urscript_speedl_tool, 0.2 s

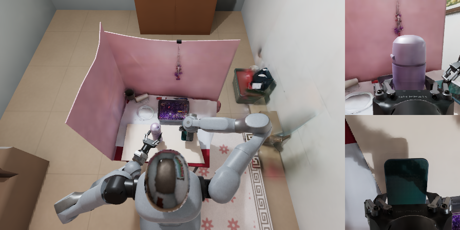R 110 1223 514, -1 97 26, -99 -4 10, 85. L -104 1116 469, 43 15 89, 90 0 -44, 69. Camera 1294, 0 88 47, 100 0 0

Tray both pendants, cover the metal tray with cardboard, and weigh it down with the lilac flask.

speedl(in_tool([-0.134, -0.064, 0.015, 0.07, 0.00, 0.35]), a=5) # right
rq_move(79) # right
speedl(in_tool([0.027, -0.043, 0.016, 0.11, 0.03, -0.02]), a=5) # left
rq_move(186) # left
